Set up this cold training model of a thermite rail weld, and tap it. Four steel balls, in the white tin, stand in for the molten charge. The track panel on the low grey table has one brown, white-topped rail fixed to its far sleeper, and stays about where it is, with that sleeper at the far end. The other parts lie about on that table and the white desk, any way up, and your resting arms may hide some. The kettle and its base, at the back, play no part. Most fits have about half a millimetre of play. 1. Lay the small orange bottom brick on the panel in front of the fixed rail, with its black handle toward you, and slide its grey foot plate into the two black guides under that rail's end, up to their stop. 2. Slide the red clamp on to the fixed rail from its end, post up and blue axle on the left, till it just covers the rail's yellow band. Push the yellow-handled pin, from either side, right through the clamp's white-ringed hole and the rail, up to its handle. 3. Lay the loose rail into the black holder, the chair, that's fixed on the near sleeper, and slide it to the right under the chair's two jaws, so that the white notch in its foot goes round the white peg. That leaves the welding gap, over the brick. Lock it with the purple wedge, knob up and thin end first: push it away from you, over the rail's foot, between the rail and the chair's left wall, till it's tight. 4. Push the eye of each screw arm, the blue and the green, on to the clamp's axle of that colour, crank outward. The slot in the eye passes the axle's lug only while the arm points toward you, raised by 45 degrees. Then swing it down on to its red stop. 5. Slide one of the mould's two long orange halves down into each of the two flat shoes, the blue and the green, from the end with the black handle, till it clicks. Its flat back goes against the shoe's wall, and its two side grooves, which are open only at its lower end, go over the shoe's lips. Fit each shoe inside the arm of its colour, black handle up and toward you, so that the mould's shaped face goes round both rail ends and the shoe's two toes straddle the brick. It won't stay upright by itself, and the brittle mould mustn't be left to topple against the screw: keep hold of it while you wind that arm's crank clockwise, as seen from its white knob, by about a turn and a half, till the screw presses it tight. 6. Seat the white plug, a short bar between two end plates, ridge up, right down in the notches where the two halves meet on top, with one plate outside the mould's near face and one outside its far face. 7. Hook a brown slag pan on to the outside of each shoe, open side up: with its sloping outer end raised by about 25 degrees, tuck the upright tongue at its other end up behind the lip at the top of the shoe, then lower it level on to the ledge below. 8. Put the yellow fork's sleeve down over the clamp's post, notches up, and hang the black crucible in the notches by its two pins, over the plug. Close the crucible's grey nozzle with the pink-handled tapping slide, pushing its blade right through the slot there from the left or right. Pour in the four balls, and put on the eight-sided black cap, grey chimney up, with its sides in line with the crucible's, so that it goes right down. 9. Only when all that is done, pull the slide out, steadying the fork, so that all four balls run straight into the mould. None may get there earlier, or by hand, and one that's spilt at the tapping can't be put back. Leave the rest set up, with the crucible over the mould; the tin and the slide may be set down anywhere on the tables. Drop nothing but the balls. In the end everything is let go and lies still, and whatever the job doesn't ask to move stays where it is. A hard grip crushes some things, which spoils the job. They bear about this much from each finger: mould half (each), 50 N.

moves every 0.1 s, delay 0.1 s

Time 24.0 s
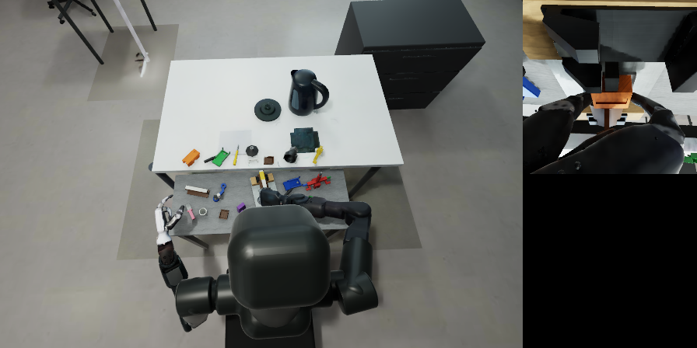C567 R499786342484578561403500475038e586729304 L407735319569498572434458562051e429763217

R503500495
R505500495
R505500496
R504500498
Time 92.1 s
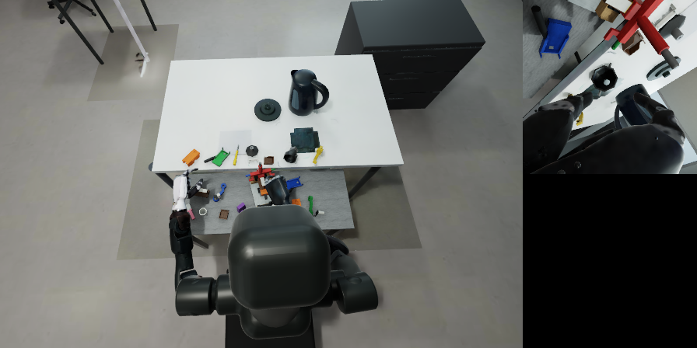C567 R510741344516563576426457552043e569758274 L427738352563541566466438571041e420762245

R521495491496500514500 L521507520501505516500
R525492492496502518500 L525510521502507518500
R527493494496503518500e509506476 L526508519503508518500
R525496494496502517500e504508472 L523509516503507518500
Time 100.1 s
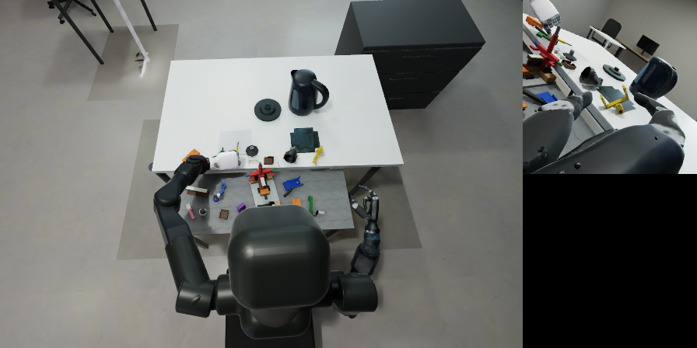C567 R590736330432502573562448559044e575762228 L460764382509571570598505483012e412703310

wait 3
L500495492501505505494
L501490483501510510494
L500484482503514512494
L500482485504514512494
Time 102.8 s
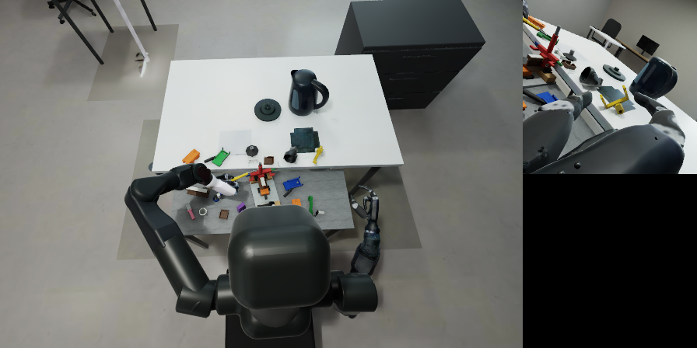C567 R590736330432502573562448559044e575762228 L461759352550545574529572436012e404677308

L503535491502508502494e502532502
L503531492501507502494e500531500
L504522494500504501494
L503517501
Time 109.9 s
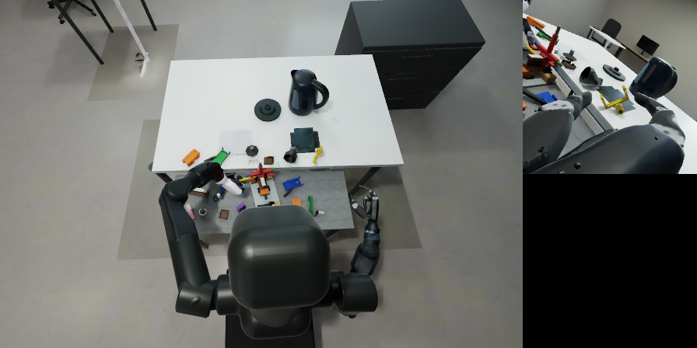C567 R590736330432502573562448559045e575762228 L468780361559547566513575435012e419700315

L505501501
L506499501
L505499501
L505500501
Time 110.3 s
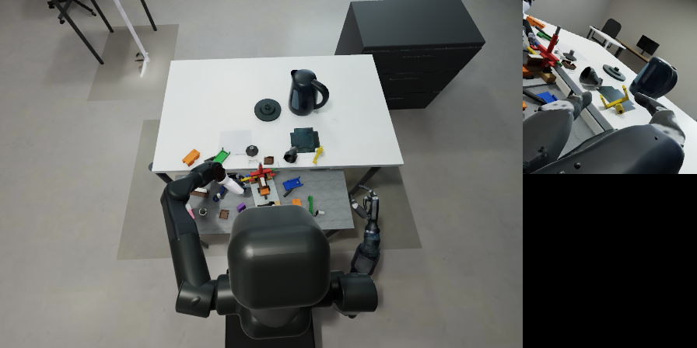C567 R590736330432502573562448559045e575762228 L470780362559546566513575435012e420700315

L505500500
L504500500
hold
hold
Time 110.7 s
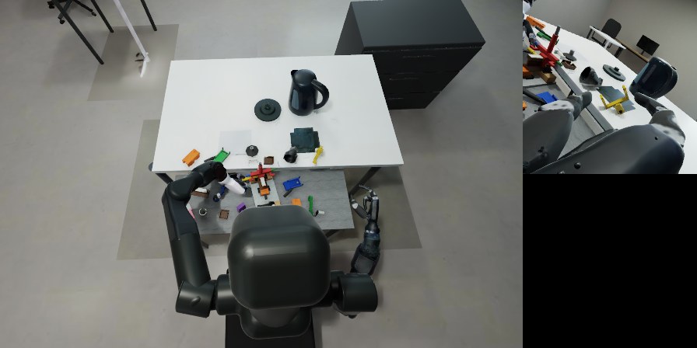C567 R590736330432502573562448559045e575762228 L471780362559547566513575435012e421700315

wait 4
L501500500500500500530
L500500500500500500530
L500500500500500500518
L497501499500500501505
L494500497
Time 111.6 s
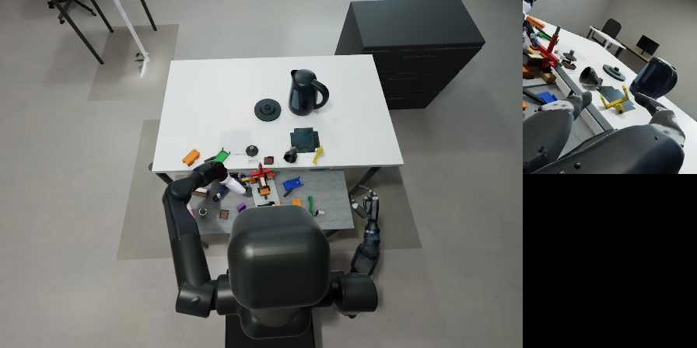C567 R590736330432502573562448559045e575762228 L472780362559546566514575435030e421700315

L493498495
L491496493
L488495494
L489497495
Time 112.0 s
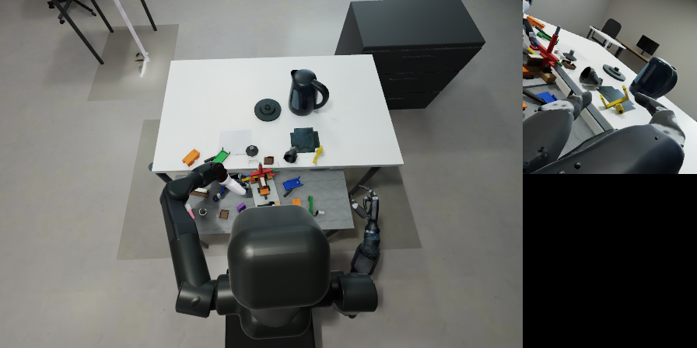C567 R590736330432502573562448559045e575762228 L472779361560545566515575435030e420699315

L491498496
L492498495
L491497495
L490497495
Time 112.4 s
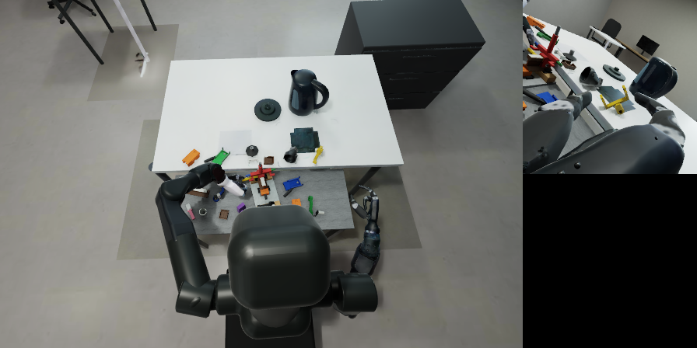C567 R590736330432502573562448559045e575762228 L470777358560545566514575435030e416697314

L490497495
L492498496
L494500498
L495501500
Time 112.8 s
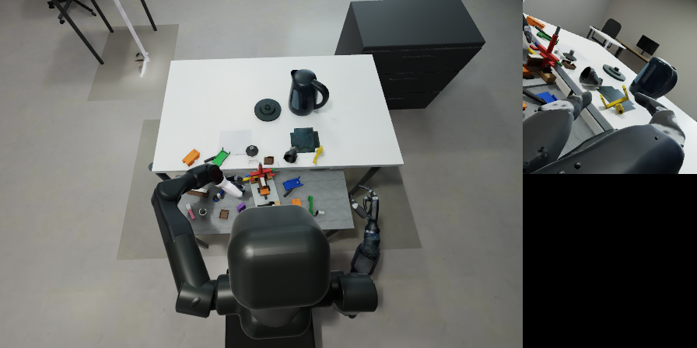C567 R590736330432502573562448559045e575762228 L469776357560546566514575435030e414695313

L495501500
L496501499
L496501499
L497501500
hold
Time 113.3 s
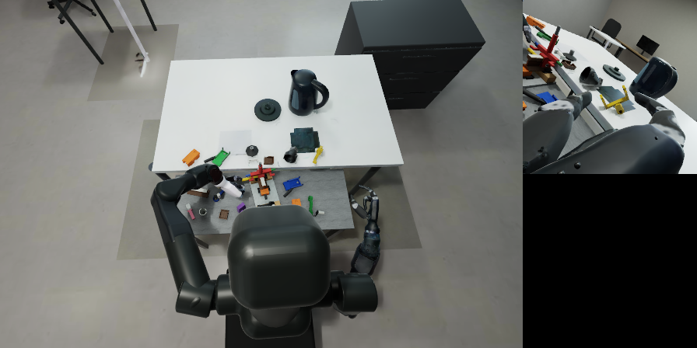C567 R590736330432502573562448559045e575762228 L468776357560546566514575435030e413695313

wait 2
L496500498498494496500
L493500497496487493500
L489502496494484492500
L489502494494484492500
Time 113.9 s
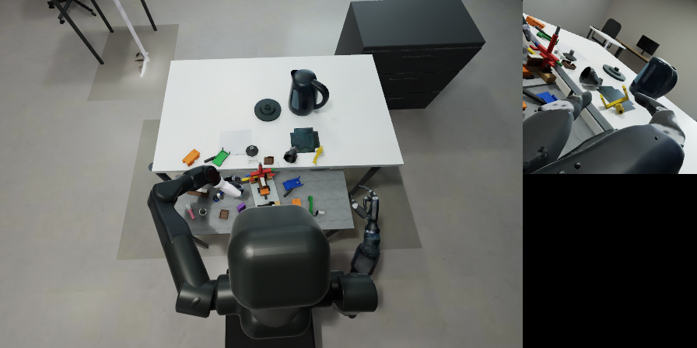C567 R590736330432502573562448559045e575762228 L466776357555545571524572435030e410696311

L489501495494483492500
L488501495494483492500e477513483
L487501496494484492500e477514482
L487501496494483492500
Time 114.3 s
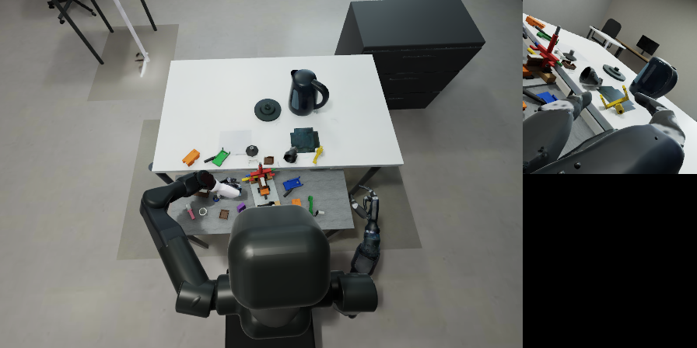C567 R590736330432502573562448559045e575762228 L462776355542545579546564439030e403698306

L485501497494482493512
L485500497494483493512
L485501497495483493507
L485501497495483493500
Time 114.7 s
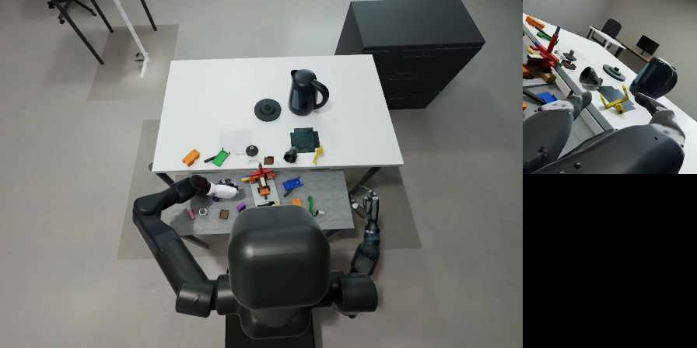C567 R590736330432502573562448559045e575762228 L457775355529547583563556446039e397701301

L486501497494483493500
L486501498494483493500
L486500498494483493500
L486500497494484493500
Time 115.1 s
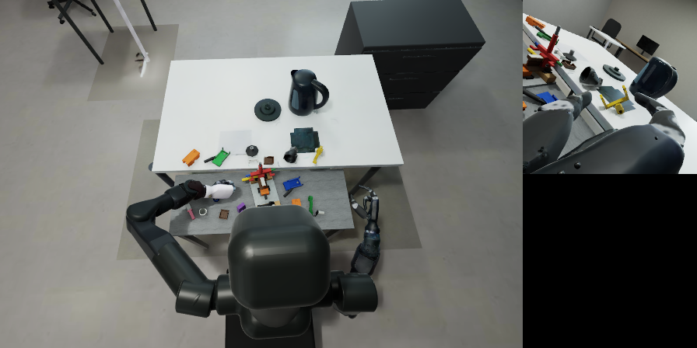C567 R590736330432502573562448559045e575762228 L451775355512551585581544462039e392702295

L487500498495484493500
L487501498495483493500
L489501497494483493500
L489501497494484493500
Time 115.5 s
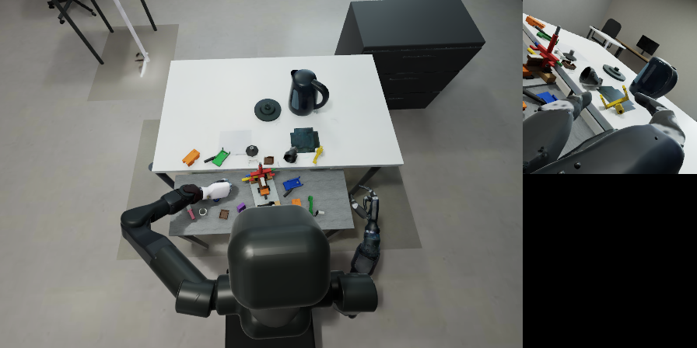C567 R590736330432502573562448559045e575762228 L447774355499555583591535478039e388704291

L490500498495484492500
L490500498495483492500e491510485
L490500497495483492500
L491500496495483492500
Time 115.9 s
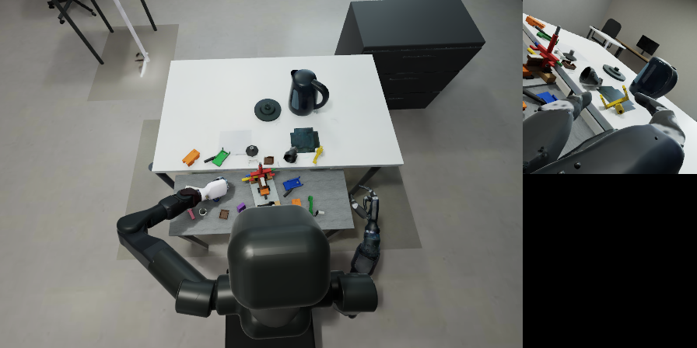C567 R590736330432502573562448559045e575762228 L442774354485563576597523500039e385706286

L491501496495484493500
L492500496496484492500
L492500497496483492500
L491501496495483492500
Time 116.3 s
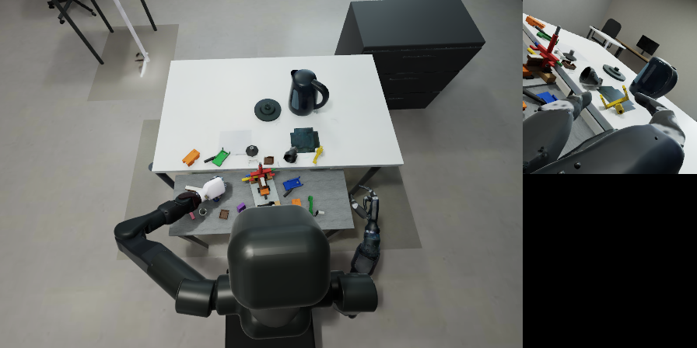C567 R590736330432502573562448559045e575762228 L439774353475570567597514521039e383708282

L491500496494484492500
L491500496495484492500
L491499497495483493500
L491501496494483493500e498514487
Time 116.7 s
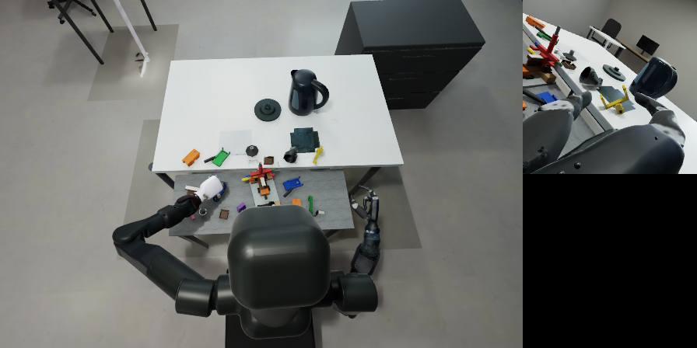C567 R590736330432502573562448559045e575762228 L435774352468577555590507542039e382710278

L492500496495484492500e498516485
L492501496495483491500
L491502496494483492500
L491500498495483492500
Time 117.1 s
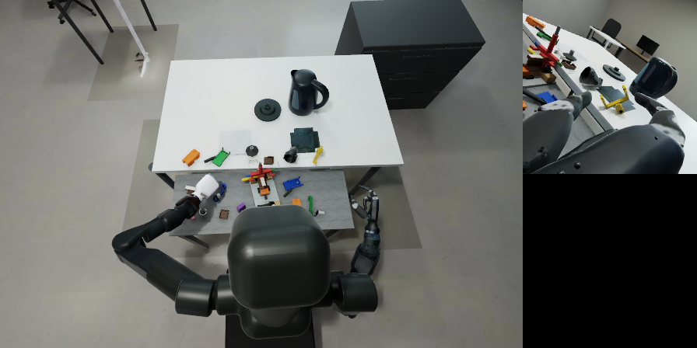C567 R590736330432502573562448559045e575762228 L430774351464584541578503562039e381714274

L491499499496484492500e502518487
L491500499495484492500e504522486
L491503498495483491500
L492504499495483490500
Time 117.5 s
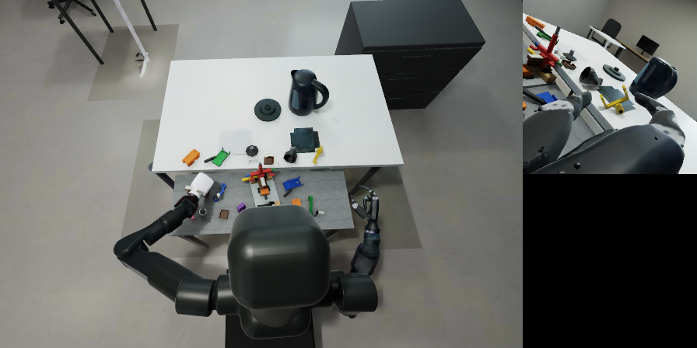C567 R590736330432502573562448559045e575762228 L425773351464589528562501578039e381719270

L490503500496483490500
L489502501496483491500e509523489
L489503501496484492500e511527488
L493505499496487492500
